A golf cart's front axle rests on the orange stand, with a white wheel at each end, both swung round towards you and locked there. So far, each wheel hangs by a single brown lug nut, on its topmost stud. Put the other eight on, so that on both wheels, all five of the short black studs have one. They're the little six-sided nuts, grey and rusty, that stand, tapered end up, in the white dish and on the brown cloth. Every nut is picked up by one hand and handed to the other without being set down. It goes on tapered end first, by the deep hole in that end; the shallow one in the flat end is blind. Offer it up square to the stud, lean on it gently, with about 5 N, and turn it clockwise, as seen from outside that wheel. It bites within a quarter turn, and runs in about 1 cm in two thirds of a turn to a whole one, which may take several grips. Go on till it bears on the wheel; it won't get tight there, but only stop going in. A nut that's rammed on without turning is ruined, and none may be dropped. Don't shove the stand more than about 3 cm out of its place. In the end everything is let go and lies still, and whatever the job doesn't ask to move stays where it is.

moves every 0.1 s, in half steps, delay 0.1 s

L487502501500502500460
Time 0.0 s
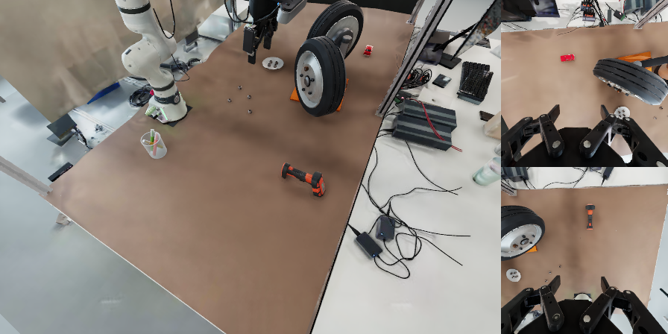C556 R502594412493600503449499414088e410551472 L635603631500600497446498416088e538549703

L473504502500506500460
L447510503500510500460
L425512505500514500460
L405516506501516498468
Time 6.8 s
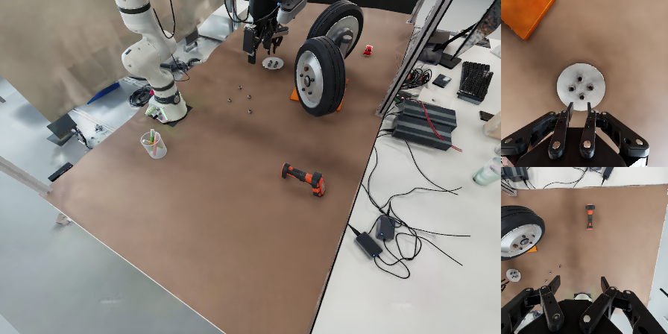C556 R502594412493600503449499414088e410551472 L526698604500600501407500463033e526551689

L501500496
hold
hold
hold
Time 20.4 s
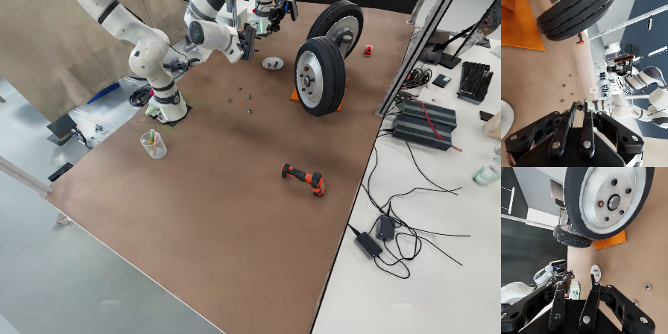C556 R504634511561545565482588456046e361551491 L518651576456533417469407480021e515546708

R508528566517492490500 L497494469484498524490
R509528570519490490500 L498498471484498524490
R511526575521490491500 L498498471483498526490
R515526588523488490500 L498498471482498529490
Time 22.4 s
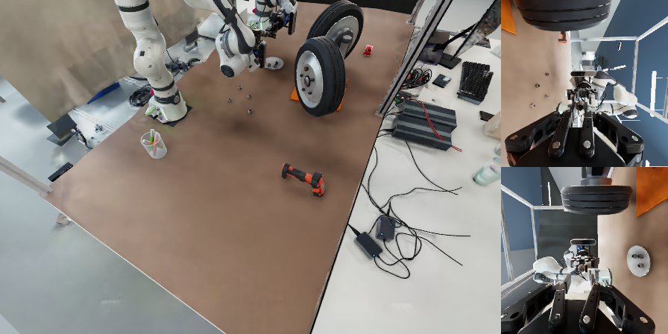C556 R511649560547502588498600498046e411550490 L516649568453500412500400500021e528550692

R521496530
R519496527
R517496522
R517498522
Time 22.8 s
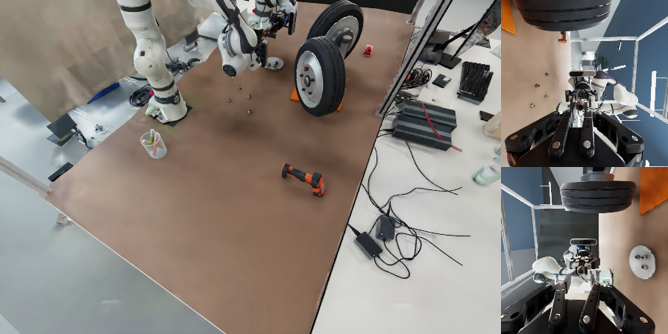C556 R513649564547501588499600499046e414551491 L516649568453500412500400500021e528550692

R519498523
R516498519
R516500515
R513500510
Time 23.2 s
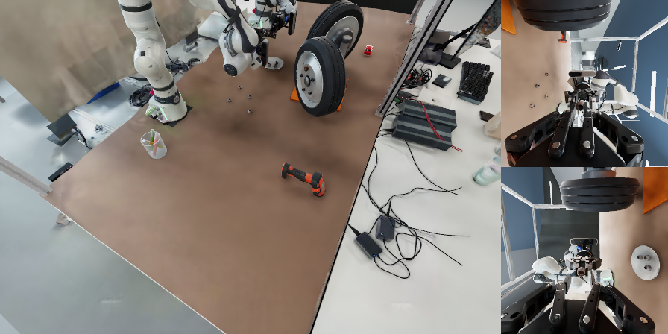C556 R514649565547500588500600500046e415551492 L516649568453500412500400500021e528550692

R512500507
R512500507
R510500506
R508500507
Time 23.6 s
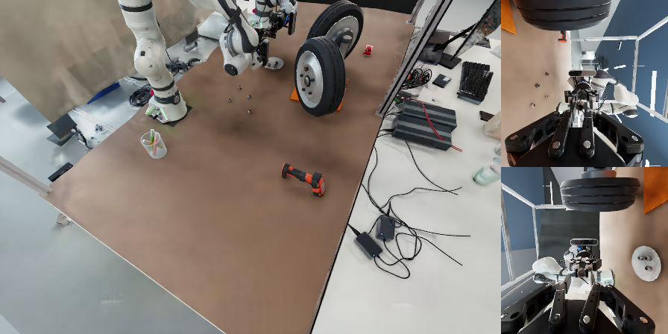C556 R515649566547500588500600500046e415551492 L516649568453500412500400500021e528550692

R506502507
R503502503
hold
hold
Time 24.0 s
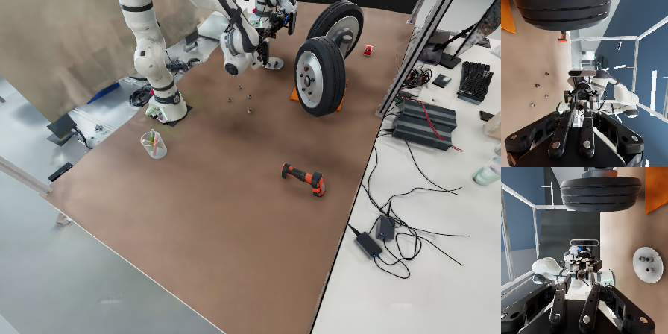C556 R515649567548500588500600500046e416551492 L516649568452500412500400500021e528550692

hold
hold
hold
R503498497500498500478
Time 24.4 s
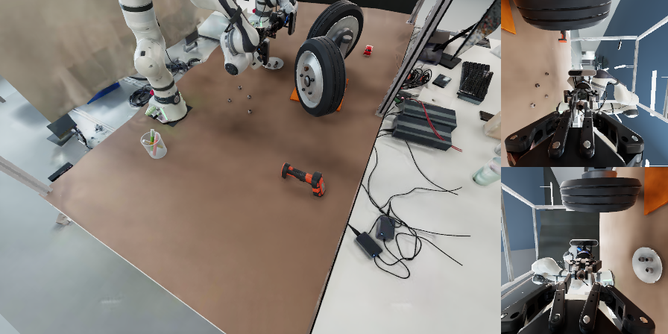C556 R516649567548500588500600500046e416551492 L516649568452500412500400500021e528550692

R507496494500498500478
R507498494499498502482
R504500495499498502492
R504500500
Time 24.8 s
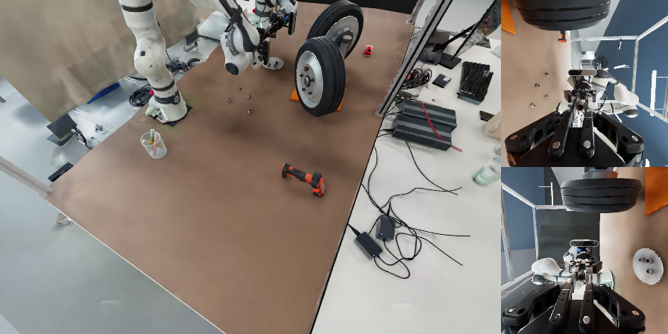C556 R516648567548500588501600500024e416551492 L516649568452500412500400500021e528550692

R506500507
R508500512
R506502511
R504502510
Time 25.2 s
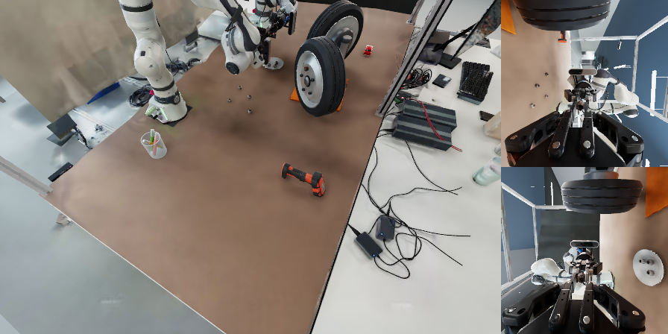C556 R517648567548500588501600499024e416551492 L516649568453500412500400500021e528550692

R501502509
R500502506 L496500500
R497502503 L496498500
R497502503 L496498500
R497502503 L496498500
R497502503 L496498500
R497502503 L496498500
R497500503 L496500500
R497500503
hold
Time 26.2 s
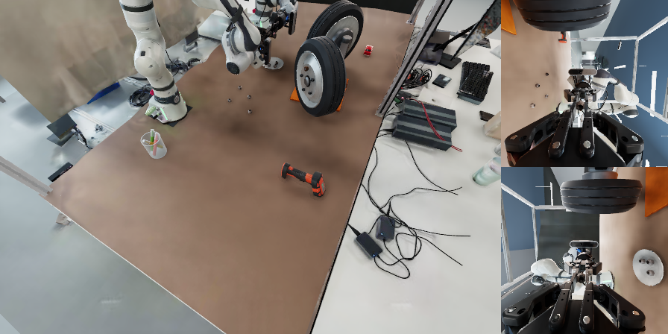C556 R518648567548500588500600499024e416552492 L516649568453500412500400500021e528550692

hold
hold
hold
hold
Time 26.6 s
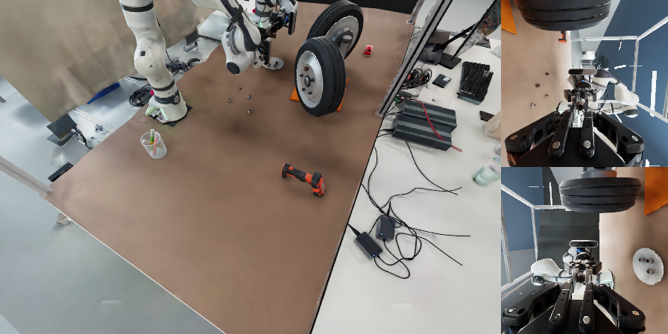C556 R517649567548501588499600500024e416552492 L516649568452500412500400500021e528550692

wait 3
R500498496
R497500492
R496500494503500499476
R498500495503500499476 L501498496
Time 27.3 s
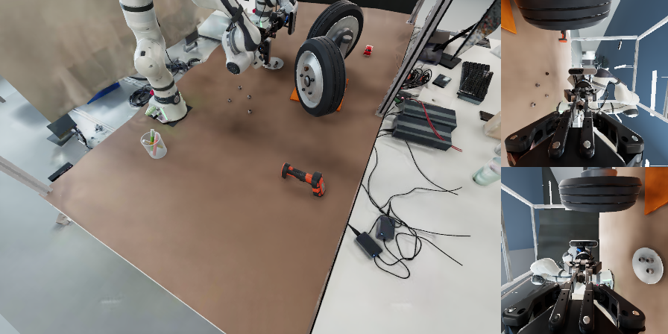C556 R517649567547501588500600499022e416552492 L516649568452500412500400500021e528550692

R500498496503502499480 L501498496
R500498496503502499480 L501498496
R500498496503502499480 L501498496
R500498496 L501498496
R500498496 L501498496
R498498495 L501498496
R500498496 L501498496
R498498495 L501498496
R498500495 L501498496500500500519
R498500495 L501498496500500500519
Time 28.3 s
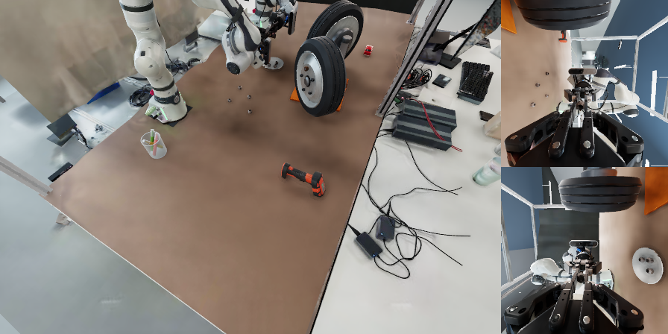C556 R517649567547501588500600499020e416552492 L516649568452500412500400500021e528550692

R498500495 L501498496500500500519
R498500495 L501500498500500500512
R499498497
L504504501
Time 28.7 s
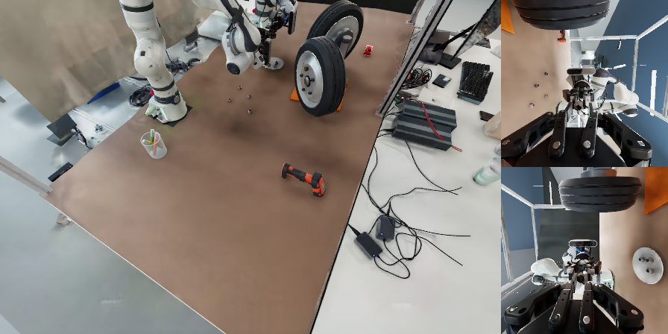C556 R517649567547500588499600500020e417552492 L515648568452500412500400500040e528550692

L504506501
L504506501
L504506501
L504506501
L503506503
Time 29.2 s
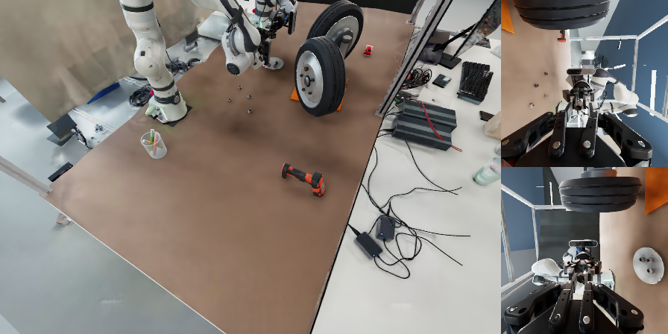C556 R517649567547500588500600501020e417552492 L515648568452500412500400500040e528550692

L503506503
R494502487 L505506509
R488502476 L509506514
R485504455495504496490 L514508525510500502494
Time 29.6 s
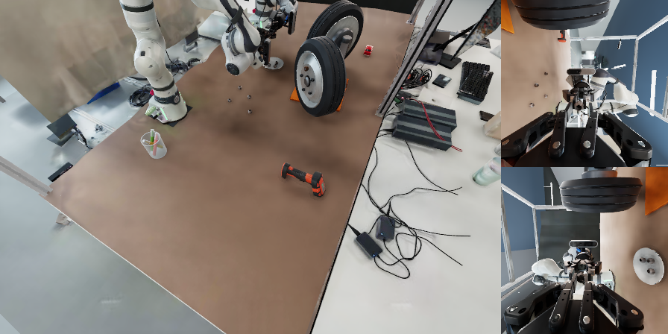C556 R517649567548499588500600501020e417552492 L515648568452500412500400500040e528550692

R481504439493510491490 L519510538520504504494
R479506418490514483490 L523510550533508504495
R479506406487518480490 L527506562540510503500
R482502420488516482490 L523498556534508501500
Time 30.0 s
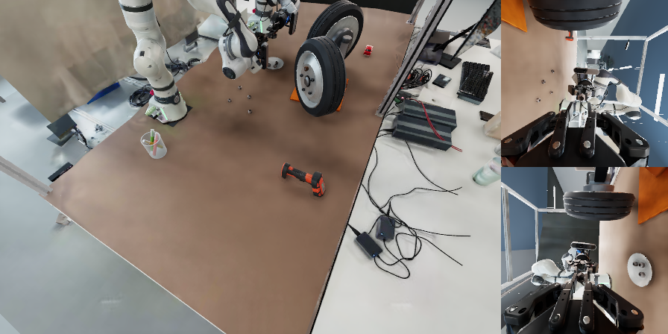C556 R515651559552500585505600497020e416551491 L517651570450508414503401489034e527549694

R489504418488516482490 L520500559532506500500
R494506418488516482490 L516508562534506501500
R497506419489516485490 L514516563534506501500
R500512412487518484490 L514524562534506501500
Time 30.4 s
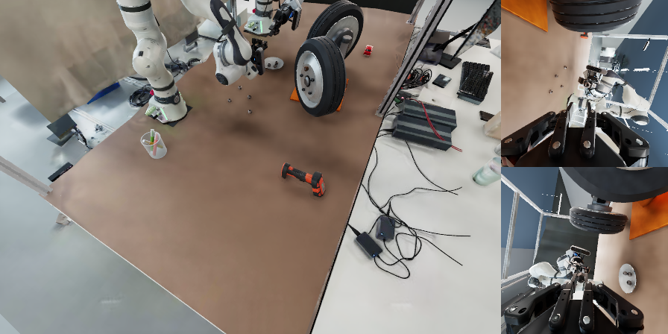C556 R515654547559500581513599490020e414550488 L521652576447523418503404471034e522547701

R504514409487518484490 L514530562537506499500
R506514414487516484490 L512532556535506499500
R510518414487516484490 L509536553535506499500
R513524413485516483490 L506540550536504497500
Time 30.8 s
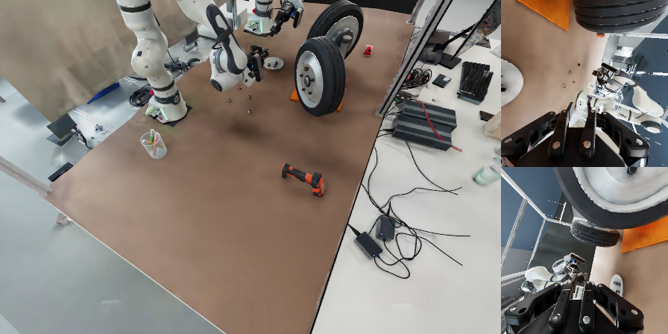C556 R516656534567500574519596482020e414551486 L523657583445537425502411455034e520547705

R515528420484514485490 L506540545536504497500
R517534419484514485490 L502544539536504495500
R520536417484514485490 L499548536537502493500
R522534423484512487490 L495546528535502492500
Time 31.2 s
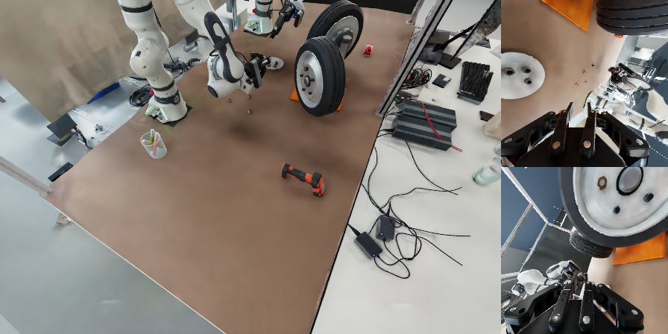C556 R518659521574500567525593473020e416551483 L524663588445550433501421439034e519547705

R528536419484514487490 L493548523535502492500
R535538417482514486490 L493550519536500491500
R537536422483512489490 L492550514534500490500
R544538421483514489490 L491556512534498490500
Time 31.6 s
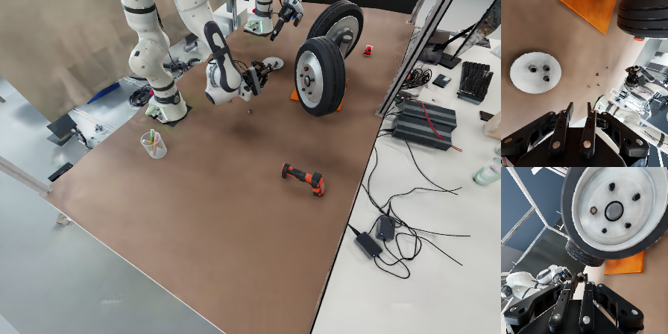C556 R521664509580500560528588463020e421553480 L524670592448564443499433426034e518547705

R549540420481514488490 L492562510537498489500
R549538425483514489490 L493560508534498490500
R554542424481514488490 L491562505535496488500
R558544424480516490490 L492564503534494485500
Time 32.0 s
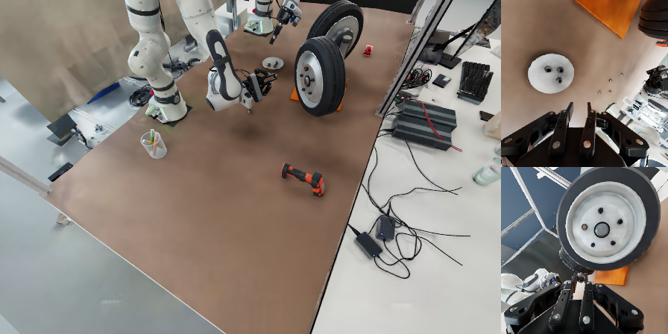C556 R526668498584500553530583453020e426556477 L524677593454576453498447415034e519547702

R558542428482514491490 L492562503531492487500
R566542431478516489490 L490568503534490484500
R571540436477518489490 L492572503535488482500
R558534452481514493490 L492560503527490485500
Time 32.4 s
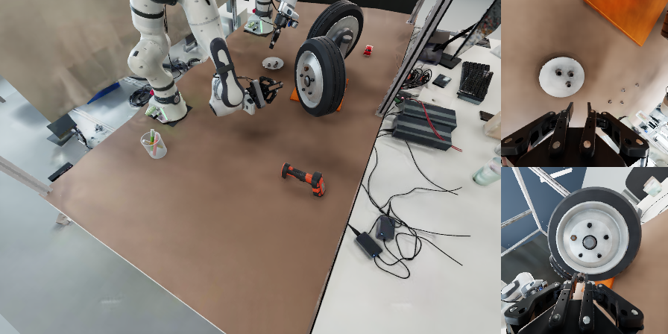C556 R533672487589500545529577443020e432560475 L524685594464586464499462408034e521548697

R556530468480514492490 L491562501527488485500
R553526480479514494490 L492562503527486485500
R549522489481512494490 L495558502525488486500
R544520502482510497490 L495554502525486486500
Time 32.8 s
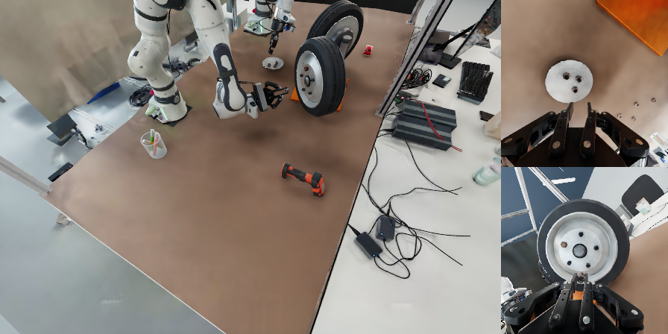C556 R539675481593499536527569433020e436563474 L523692594474593474503474403034e523550691

R538518508484508498490 L499550504523486485500
R533518509485506500490 L500546504523486485500
R529518509487504501490 L500538504520490488500
R523516507459502495490 L502536505520488487500
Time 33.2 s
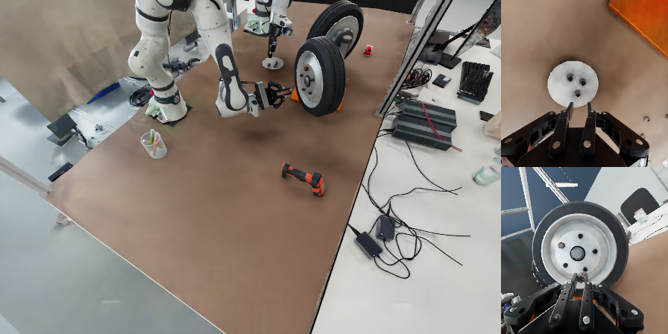C556 R543675480595498531525564427020e438564476 L523697594483597483510484402034e525552686

R519516507432502486490 L503534508521486485500
R517516507411500480490 L504536510524484482500
R513516505432500486490 L503530514522488487500
R512516503457498494490 L505526515522488487500
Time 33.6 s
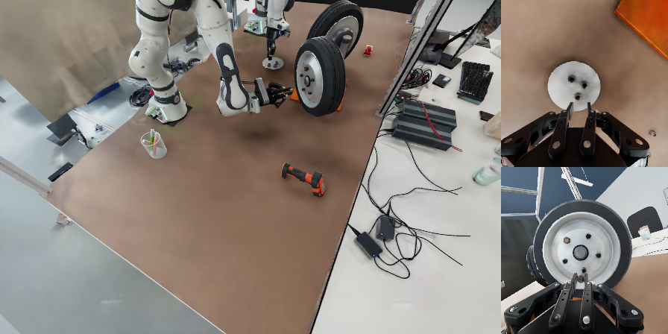C556 R544675481595498530528538412020e439565477 L522701593492599488517490402034e525553682

R512516503478498500490 L509524516526486484500
R513514501488498504490 L511520515522490487500
R512514503492498503490 L510516513516494491500
R512514503494498504490 L512516513513500494500
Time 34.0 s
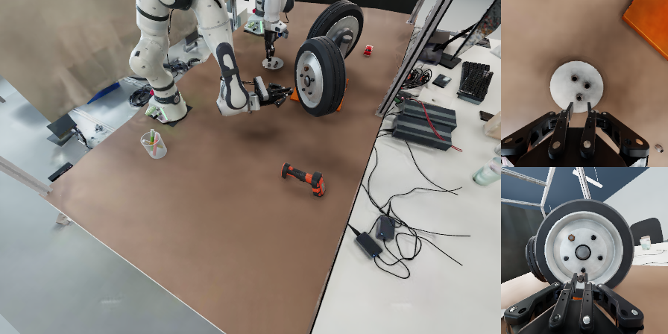C556 R544675481595498530529526408020e439565478 L522702593498600495524495403034e524554680

R511514504496498505490 L514516519512502496500
R509510504 L513514520510502496500
R506506502 L513514520510502497500
L509512514508502497500
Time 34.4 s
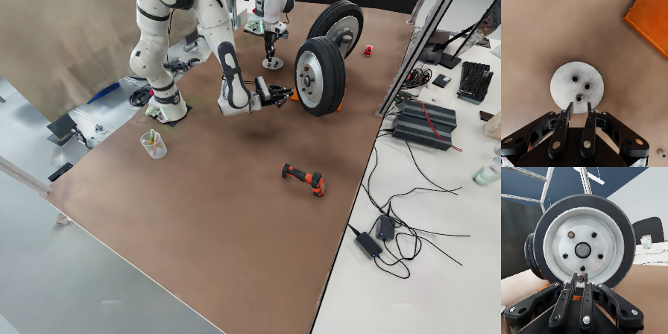C556 R545677482595500531530524408020e439565478 L522703594499600497524497403034e524555679

L505508509505502498500
L501504503
hold
hold
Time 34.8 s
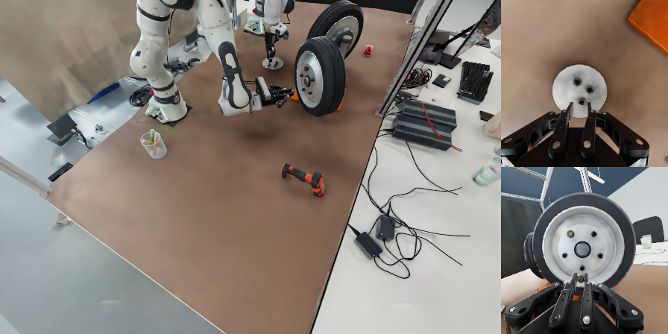C556 R546677481595501531529524408020e440565479 L523704595500600500524500403034e524555678

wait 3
R513498505 L500510500
R525498508 L500518500500502500500
R530498510 L498522499
R535500514 L497526497499504502500
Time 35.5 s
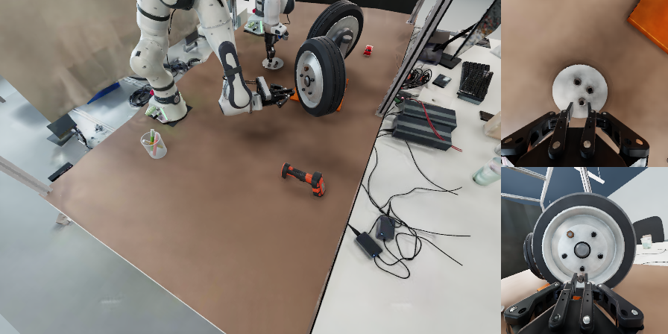C556 R547677481595501531530524408020e440565479 L523705596501600501523501403034e524556677

R535504514 L496524494
R532506513503502499490e519514518 L497522490
R528506511e518512520 L497520490496504500500
R524506510 L498520488496504500500
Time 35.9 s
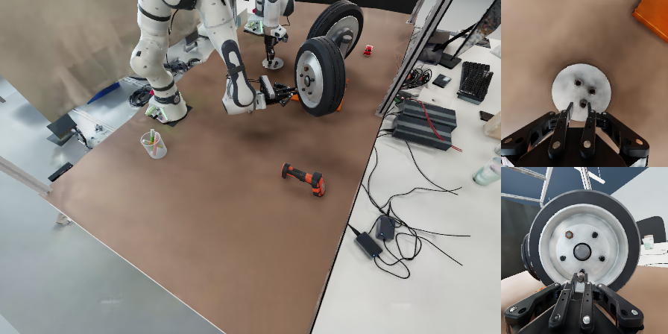C556 R551676483595500531530525408020e441566480 L523708596500600502522502403034e524557675

R525506508 L498520488496504500500
R521504502 L498518488
R518504498 L497516490
R514504497 L499514491495500502500
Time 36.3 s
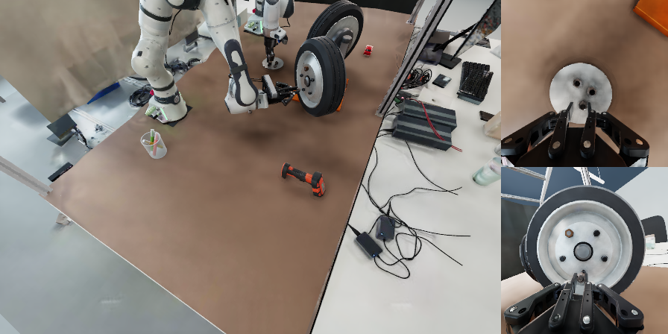C556 R553677485595500531530525408020e442567482 L523710596501600503521503402034e525558673

R510504497 L499510491493500502500
R507504498 L499508491493500502500
R507504498 L499506491
R507504498 L498504493
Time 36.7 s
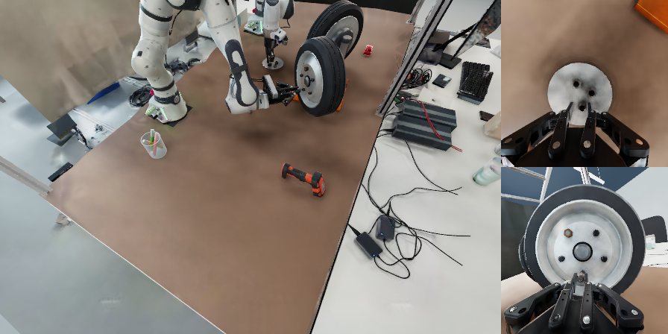C556 R554677485595500531530525408020e443568482 L523711596500600502521502402034e525558673

R506502500 L498504493
R504502500 L498502493
L499504497
hold
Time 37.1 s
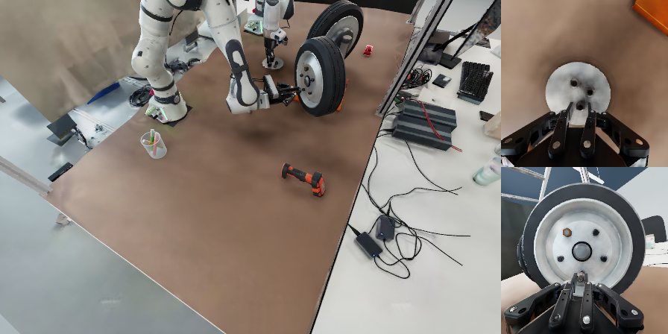C556 R555677485595500530529525408020e443568482 L523711595500600501521501402034e525559672

L499502504
L500500504
L500498504
L500498504
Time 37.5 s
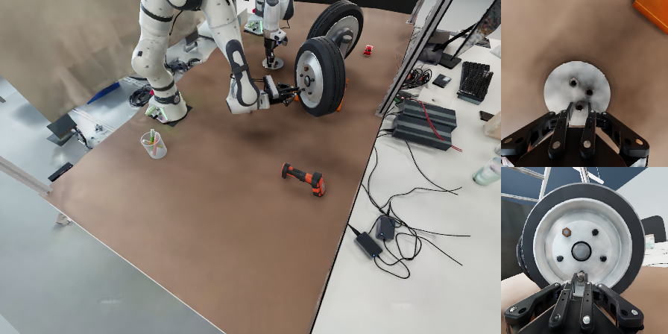C556 R555677484595500530529525408020e443568482 L523712595500600500521500402034e525559672

L501496503
L501496503
L500496500
L500496500
L500496500
L500496500
L500496500
L500496500
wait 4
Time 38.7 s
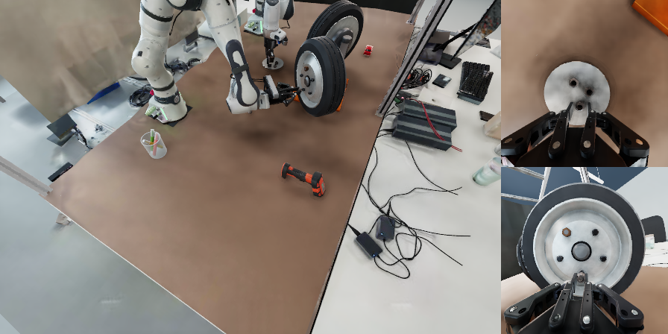C556 R555677484595500530529525408020e443568482 L523712595500600499521499402034e525559672

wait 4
L499500502502500501466
L499500502502500501466
L499500502502500501469
L499500502502500501479
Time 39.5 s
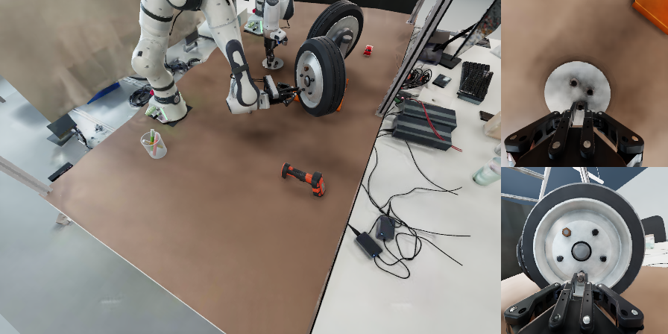C556 R555677484595500530529525408020e443568482 L523712595500600499521499402021e525559672

L501500503502500501479
L501500503502500501479
hold
hold
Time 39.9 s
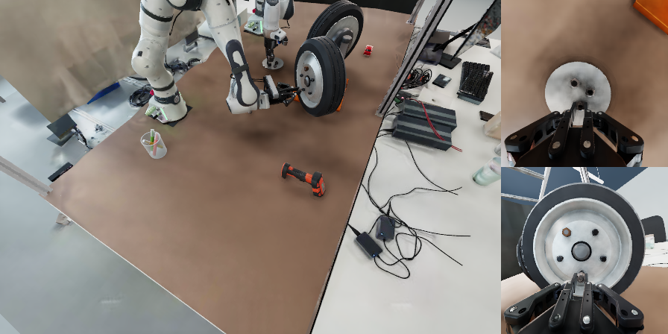C556 R555677484595500530529525408020e443568482 L523712595500600500521500402020e525559672

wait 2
R506500502 L499492497
R511502504 L497484497
R511502504 L497466497
R511504504 L499456497
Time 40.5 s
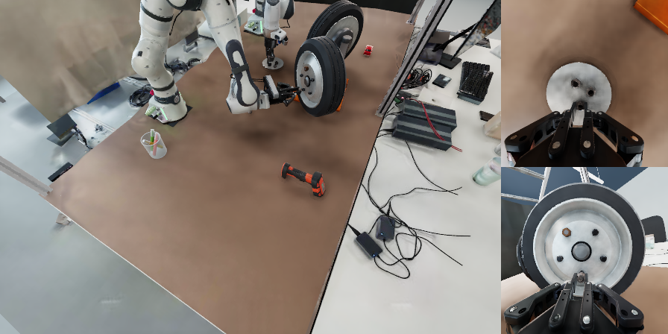C556 R555677484595500530529525408020e443568482 L523711595499600501521501402020e525558673

R509504504 L500454496
R507506503 L501456498
R508506501 L501464498
R508504501e505504515 L500472500
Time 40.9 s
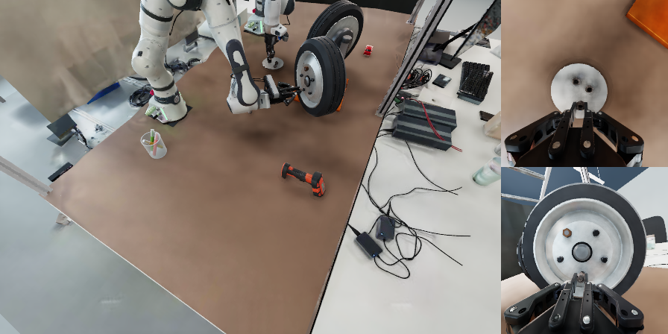C556 R555677485595500530530525408020e443568483 L523705595499600501521501402020e524556677

R506504500e505504515 L499476502
R504504501 L499480502
R503504499 L499480502
L499480502
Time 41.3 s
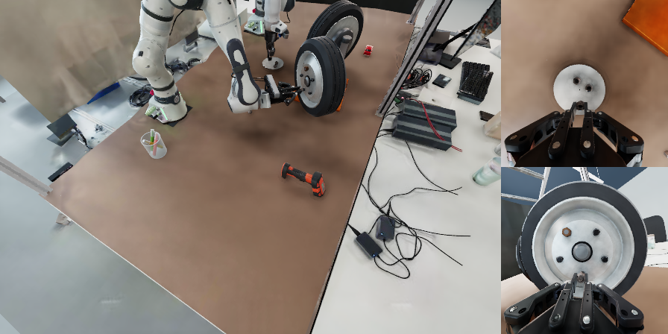C556 R556677485595500530529525408020e444568484 L523701595499600501521501402020e524554680

L499486502
L499492502
L499496502
hold
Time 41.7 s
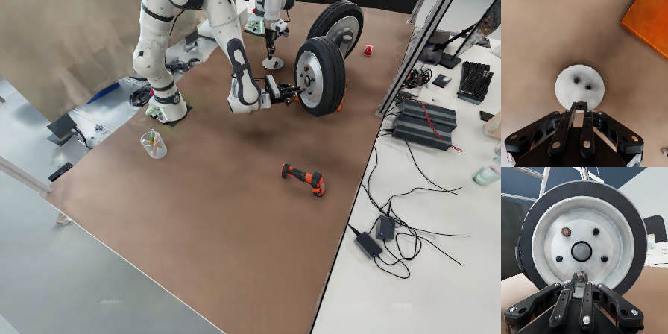C556 R556677485595500530529525408020e444569484 L523699595500600501521501402020e523554681

hold
R500498500509500504490
R501498498521500506490
R503498499565500521490
R501500498603500532490
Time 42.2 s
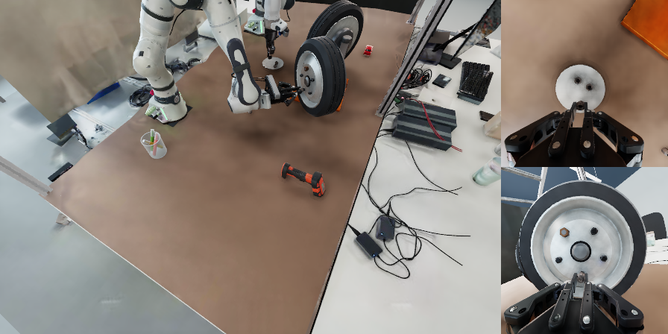C556 R556677485595500530528533410020e444569484 L523699595500600501521501402020e523553682

R501500496632500542490
R503500499645500547490
R502500501651500547490
R504502501655498548490e491500441
